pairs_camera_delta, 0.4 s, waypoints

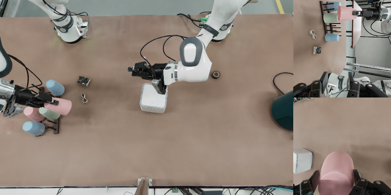R -455 35 847, 59 31 75, -81 28 52, 64. L -69 -125 830, -93 -7 37, -33 -34 -88, 40. Camera 1054, -2 -35 -94

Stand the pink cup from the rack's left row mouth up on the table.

R: position x=+30 y=-46 z=+0 rotation rx=-1.1 ry=+12.9 rz=-2.1 grip=-40 | L: position x=-68 y=+12 z=+12 rotation rx=+0.6 ry=-8.3 rz=+4.2 grip=+1
